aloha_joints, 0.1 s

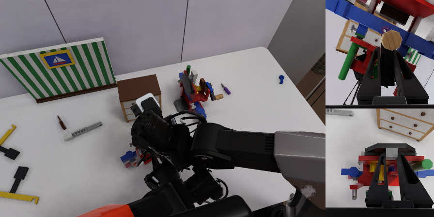R joints 57 109 -86 23 -29 26, 319 0 157, 72 24 -65, 31 -95 -1, 13. L joints -74 121 -79 23 63 88, 262 -12 82, 88 9 -46, -31 85 -42, 15. Camera 58 25 663, 51 -13 -85, -26 -97 0
[-1.297, 2.105, -1.371, 0.402, 1.097, 1.536, 0.17, 0.991, 1.904, -1.497, 0.397, -0.508, 0.459, 0.14]

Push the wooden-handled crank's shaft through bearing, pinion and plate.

[-1.279, 2.097, -1.357, 0.365, 1.089, 1.568, 0.00, 0.988, 1.908, -1.501, 0.400, -0.502, 0.453, 0.00]
